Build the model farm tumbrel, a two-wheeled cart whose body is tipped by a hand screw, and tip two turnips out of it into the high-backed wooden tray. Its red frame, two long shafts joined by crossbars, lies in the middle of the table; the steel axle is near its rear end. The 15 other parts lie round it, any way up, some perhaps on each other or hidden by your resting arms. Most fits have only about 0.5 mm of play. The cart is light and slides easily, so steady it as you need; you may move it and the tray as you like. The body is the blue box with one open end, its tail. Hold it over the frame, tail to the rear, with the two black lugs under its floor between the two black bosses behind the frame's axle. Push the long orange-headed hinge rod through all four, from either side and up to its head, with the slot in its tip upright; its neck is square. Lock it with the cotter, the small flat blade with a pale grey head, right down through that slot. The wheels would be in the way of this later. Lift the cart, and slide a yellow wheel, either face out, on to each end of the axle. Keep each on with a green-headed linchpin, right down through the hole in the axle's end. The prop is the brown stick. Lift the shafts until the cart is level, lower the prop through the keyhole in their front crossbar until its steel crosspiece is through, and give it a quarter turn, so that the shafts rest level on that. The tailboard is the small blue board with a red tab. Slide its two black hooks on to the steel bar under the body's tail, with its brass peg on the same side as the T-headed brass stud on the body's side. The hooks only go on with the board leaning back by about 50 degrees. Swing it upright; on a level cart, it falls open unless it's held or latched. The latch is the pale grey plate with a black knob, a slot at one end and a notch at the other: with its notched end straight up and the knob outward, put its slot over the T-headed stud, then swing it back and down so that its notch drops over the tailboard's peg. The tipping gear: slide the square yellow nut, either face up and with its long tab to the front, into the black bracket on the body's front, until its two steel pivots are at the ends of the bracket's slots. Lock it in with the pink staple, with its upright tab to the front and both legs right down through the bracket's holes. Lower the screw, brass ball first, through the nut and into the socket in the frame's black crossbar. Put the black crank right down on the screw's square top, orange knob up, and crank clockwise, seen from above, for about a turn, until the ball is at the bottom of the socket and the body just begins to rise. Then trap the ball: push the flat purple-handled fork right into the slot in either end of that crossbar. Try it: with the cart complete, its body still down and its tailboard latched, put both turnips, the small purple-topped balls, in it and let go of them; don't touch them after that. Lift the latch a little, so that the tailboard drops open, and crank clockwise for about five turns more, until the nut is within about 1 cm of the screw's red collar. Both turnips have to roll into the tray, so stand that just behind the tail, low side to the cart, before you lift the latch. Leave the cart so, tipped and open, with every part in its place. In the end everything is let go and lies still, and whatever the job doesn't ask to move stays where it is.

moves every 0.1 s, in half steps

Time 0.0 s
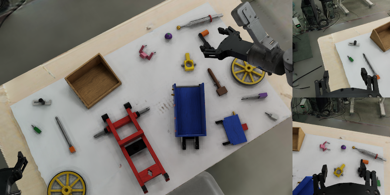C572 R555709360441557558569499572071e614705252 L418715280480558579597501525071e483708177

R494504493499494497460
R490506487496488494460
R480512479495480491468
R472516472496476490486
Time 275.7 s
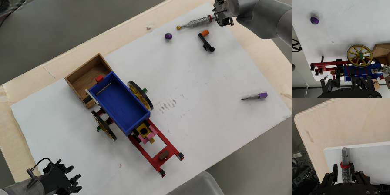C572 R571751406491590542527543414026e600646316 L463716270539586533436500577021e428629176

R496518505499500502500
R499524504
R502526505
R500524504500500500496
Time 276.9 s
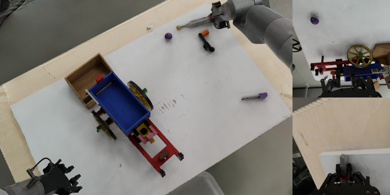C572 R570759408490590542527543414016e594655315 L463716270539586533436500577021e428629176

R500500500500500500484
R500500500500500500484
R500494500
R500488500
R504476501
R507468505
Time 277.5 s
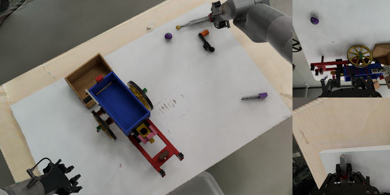C572 R569756408490590542527543414016e596652315 L463716270539586533436500577021e428629176

R504460506
R503456503
R503470503
R503488503
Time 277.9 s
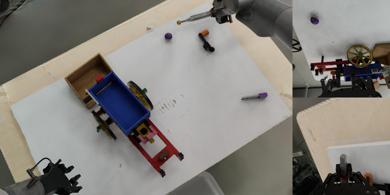C572 R569750408490590542527543414016e599646316 L463716270539586533436500577021e428629176

hold
R504498501
R504498501
R504498501
R504498501
R504498501
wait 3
R498480493
R496464488499502502490
R488438480497504507490
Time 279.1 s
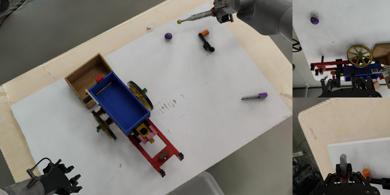C572 R569745406490591541526542413016e603641316 L463716270539586533436500577021e428629176

R484426470496504509490
R479412460494506515490
R474408451492508520490
R470408445490512524490
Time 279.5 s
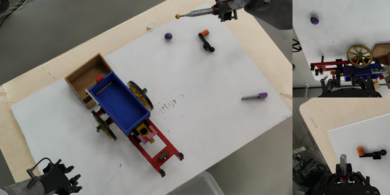C572 R565729397482591537516540410016e615629313 L463716270539586533436500577021e428629176

R468412440489512528490
R467418437486512529490
R469424438484512530490
R466430439484510530490
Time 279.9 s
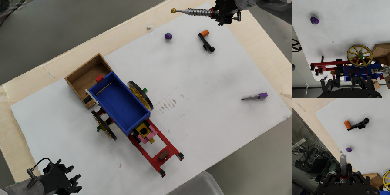C572 R559713383467590529500530405016e629625307 L463716270539586533436500577021e428629176

R470438441483512528490
R468444440481510527490
R467446442480510529490
R471452443478510528490
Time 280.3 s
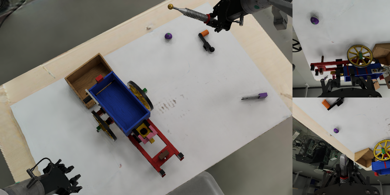C572 R553703370451585518487514402016e637625301 L463716270539586533436500577021e428629176

R471456443477508525490
R470460445477508525490
R470462445477508525490e525520480
R473466444476506523490
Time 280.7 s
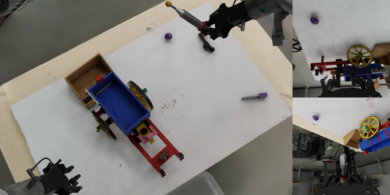C572 R547694359437577507480494402016e643628297 L463716270539586533436500577021e428629176

R471472443474506522490
R474478453476504518490
R479484461481502514490
R489492478463530507490
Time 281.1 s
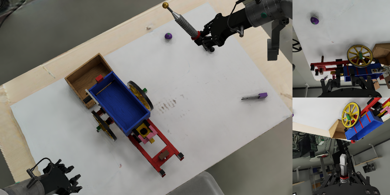C572 R542690350428569498475472407016e645630295 L463716270539586533436500577021e428629176

R498498493440556500490
R503502499436560498490
R502502501437560496490
R503502499435560496490
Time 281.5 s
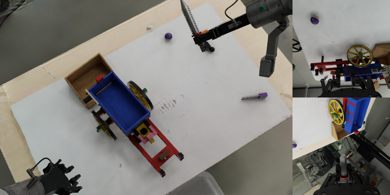C572 R542689349427569498442437448016e645630295 L463716270539586533436500577021e428629176

R501502498432564497490
R501502498426568496490
R501502496422572497490
R504504495418574495490
